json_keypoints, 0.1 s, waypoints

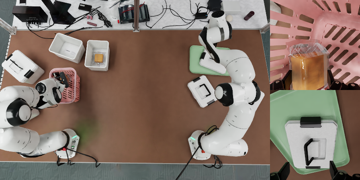R 710 -631 177, -16 -37 -91, 92 -39 0, 77. L 473 607 58, 40 6 -91, -86 -30 -40, 69. Camera 142 -3 1302, 19 0 -98, 1 -100 0
{"right": {"points": [729.5, -586.0, 286.6, 665.6, -612.0, 177.2, 754.4, -649.9, 176.9]}, "left": {"points": [424.4, 599.7, 167.2, 434.7, 593.9, 39.9, 511.2, 620.5, 75.6]}}

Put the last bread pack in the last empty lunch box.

{"right": {"points": [729.9, -586.4, 286.8, 665.7, -611.5, 177.2, 754.4, -650.4, 177.0]}, "left": {"points": [413.4, 596.4, 164.8, 424.6, 591.1, 37.7, 500.1, 617.2, 73.3]}}
